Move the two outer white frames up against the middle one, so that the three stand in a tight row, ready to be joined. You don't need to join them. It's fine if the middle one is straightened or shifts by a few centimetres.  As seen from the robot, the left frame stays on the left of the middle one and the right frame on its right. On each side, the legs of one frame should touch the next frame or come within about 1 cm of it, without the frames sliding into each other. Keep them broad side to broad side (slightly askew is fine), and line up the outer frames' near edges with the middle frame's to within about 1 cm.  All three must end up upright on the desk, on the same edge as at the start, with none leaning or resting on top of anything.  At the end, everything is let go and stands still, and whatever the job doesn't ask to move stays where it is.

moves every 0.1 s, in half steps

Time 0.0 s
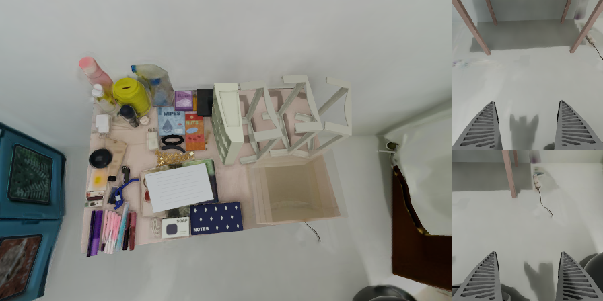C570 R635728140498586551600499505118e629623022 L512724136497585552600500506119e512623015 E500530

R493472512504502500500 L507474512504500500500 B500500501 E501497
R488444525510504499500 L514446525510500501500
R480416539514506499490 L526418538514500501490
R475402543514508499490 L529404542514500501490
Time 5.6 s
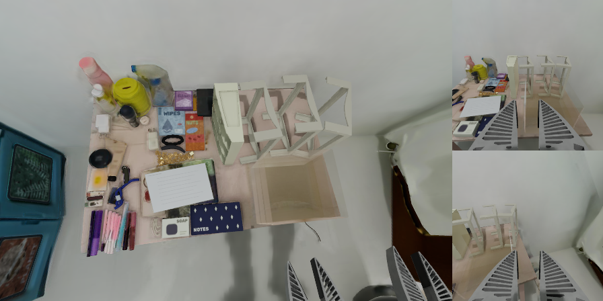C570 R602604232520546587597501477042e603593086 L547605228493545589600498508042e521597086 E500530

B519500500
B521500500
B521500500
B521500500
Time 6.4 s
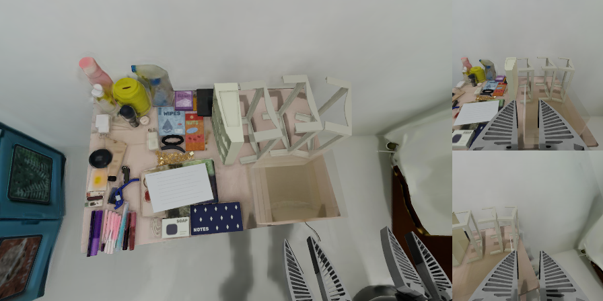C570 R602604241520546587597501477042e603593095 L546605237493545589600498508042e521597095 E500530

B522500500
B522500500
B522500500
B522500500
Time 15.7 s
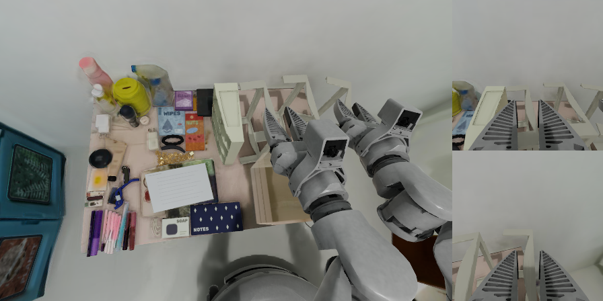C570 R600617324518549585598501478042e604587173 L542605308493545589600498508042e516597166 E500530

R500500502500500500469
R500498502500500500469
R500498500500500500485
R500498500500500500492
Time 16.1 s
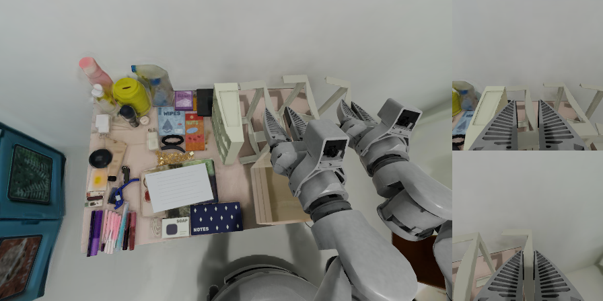C570 R600617324518550585598501478019e604587174 L542605308493545589600498508042e516597166 E500530

R500500500500500500492
R500500500500500500492
R500494500
R500488500
R500488500
R500494500e508502502
Re508504502
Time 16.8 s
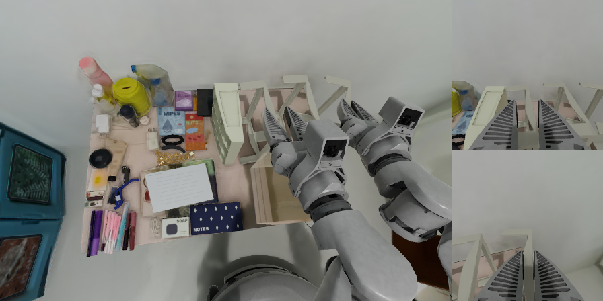C570 R599615324518550585598501478019e604587174 L542605308493545589600498508042e516597166 E500530

R506498502
hold
hold
hold
R494500504500492500490 L502500500500498500500
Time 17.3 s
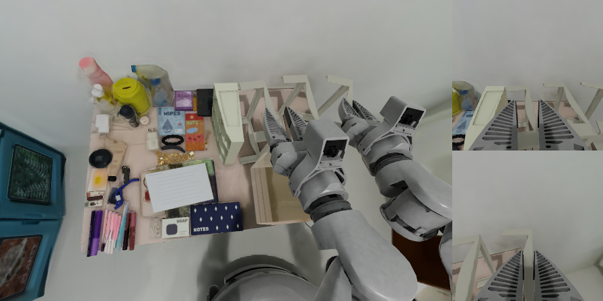C570 R600615325518549585598501479019e605587174 L542605308493545589600498509042e516597166 E500530

R490502507500486500490 L504500500500496500500
R494502506500488500490 L504500500
R496506504500488500490 L502498502498496502500
R490506503500486500490 L500498502498494502500
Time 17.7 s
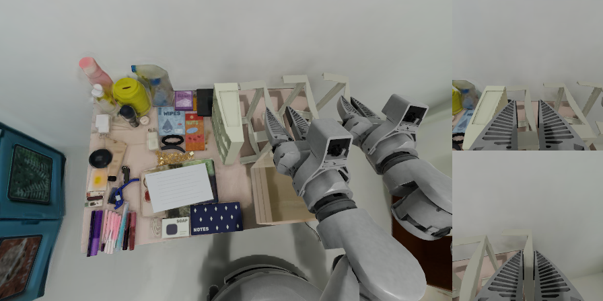C570 R598614326510549587599502488019e609588175 L543604308491546589599499511042e518597166 E500530

R492508503498488500490 L504498502498494500500
R492508503498488500490 Le499492508
R492504503500490498490 L498500502500494500500e496492506
R496502504500492498490 L500500502
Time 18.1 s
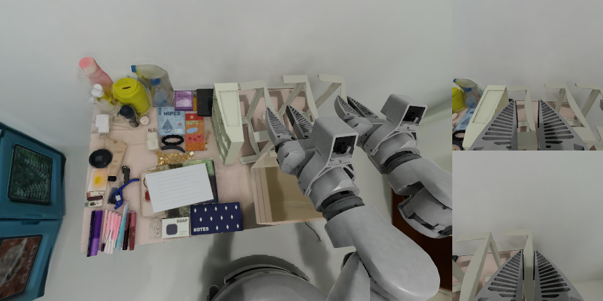C570 R597615327504549587600501495019e612589176 L543604308488546588599499514042e519595168 E500530

R494500504500492500490
R494500504500492500490 L506500500498498500500
R494500504500492500490 L506500500
R494500502500492500490 L506500500498496500500
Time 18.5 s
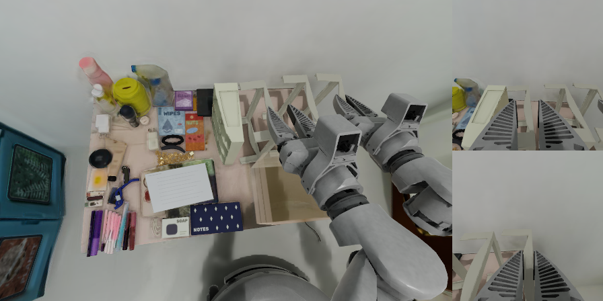C570 R596615328500549587600502500019e614589177 L544604308487547587599499516042e520594168 E500530

R494500502500492500490
R494500502500492500490
R494500502498492500490 L496498500500496500500
R496500502 L494500500
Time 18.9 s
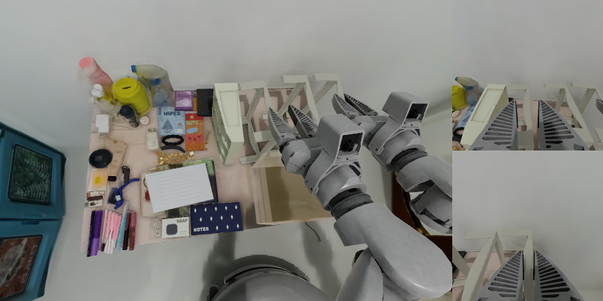C570 R595615329495549587600502504019e617589177 L544604308486547587599499517042e522594169 E500530

R496502502500496500490 L498500502
R492504501500494500490 L498500502500496500500
R494502502500492500490
R494502502500494500490 L502498500500496500500
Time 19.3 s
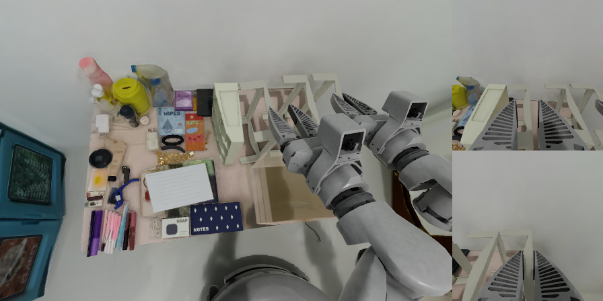C570 R594615329492549587600502508019e618589178 L544604308484547587598499519042e523593169 E500530

R496502502500494500490
R496502502
hold
hold
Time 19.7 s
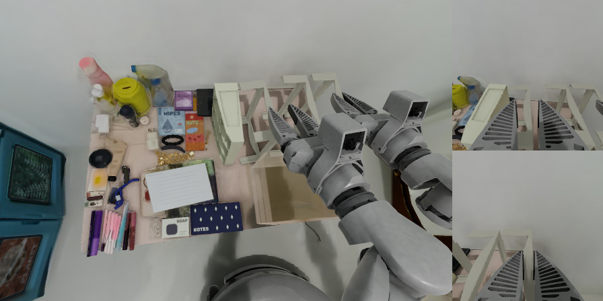C570 R594615330491549587599501510019e619589178 L544604308483547587598499519042e523593169 E500530

R496500500
R496500500
hold
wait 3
L497508510498500498500
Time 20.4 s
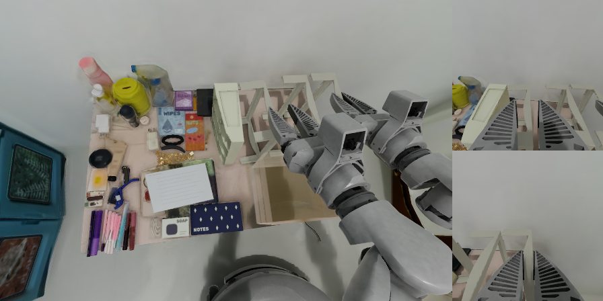C570 R593615330490549587599502510019e619589178 L544604308483547586598499520042e523593169 E500530

L497514518
L497516524496500498500
L495516524
L497516522
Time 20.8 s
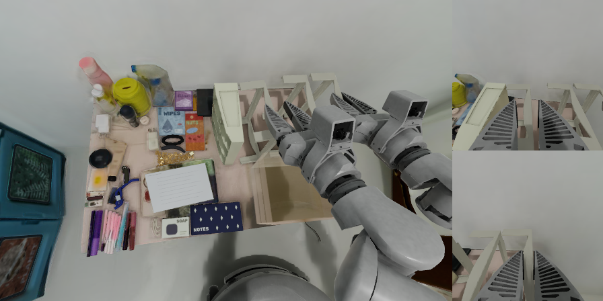C570 R593615330490549587599502510019e619589178 L543608313483549585598498520042e523590172 E500530

L497520520498500500500
L497520518
L497516516
L497514514498500500500
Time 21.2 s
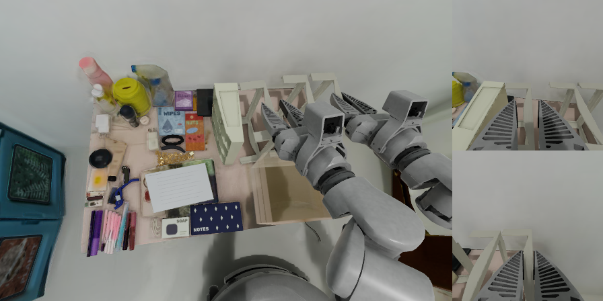C570 R593615330490549587599502510019e619589178 L542612316483551585598498521042e522588173 E500530

L499514512
L499508510
L499508508
L498510508
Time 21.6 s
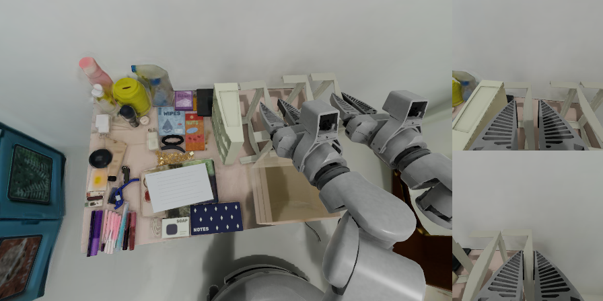C570 R593615330490549587599502510019e619589178 L542614318483551584598498521042e522586174 E500530

L499512508
L499510508e488492505
L502508506e486492505
L498508506
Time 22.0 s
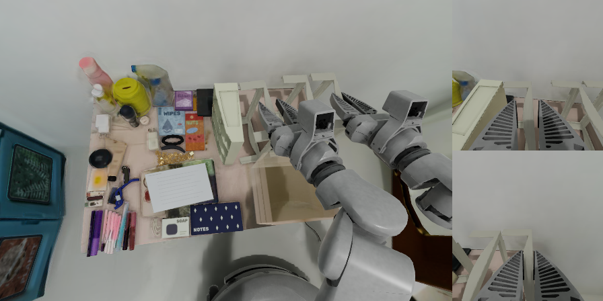C570 R593615330490549587599502510019e619589178 L541615319482551584598499521042e520585175 E500530

L500510504
L504508502
L506508502
L508508502
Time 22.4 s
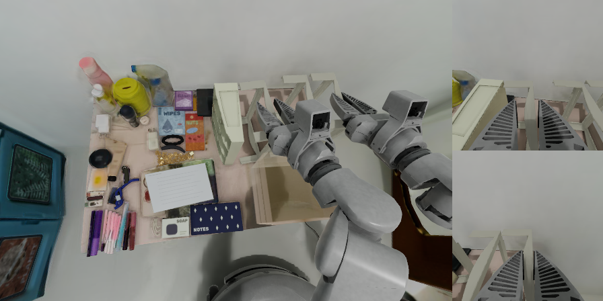C570 R593615330490549587599502510019e619589178 L540616320482551584598499521042e520584175 E500530

L506508502
L506506502
L506506502
L506506502
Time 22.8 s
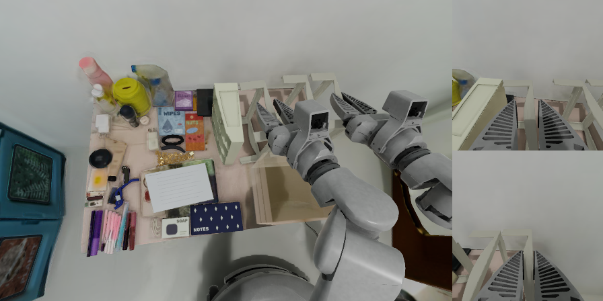C570 R593615330490549587599502510019e619589178 L541618320482551584598498521042e520584175 E500530

L504506502
L504502502500502500469
L504502500500502500469
L504502500500502500486
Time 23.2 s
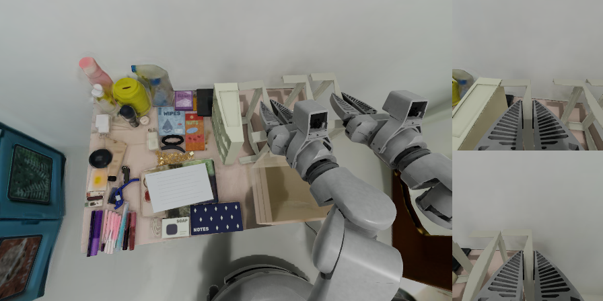C570 R593615330490549587599502510019e619589178 L541618320483551584598498521019e520584176 E500530

L504502500500502500492
L506502498500502500492
L504502498498500500492
L504496498
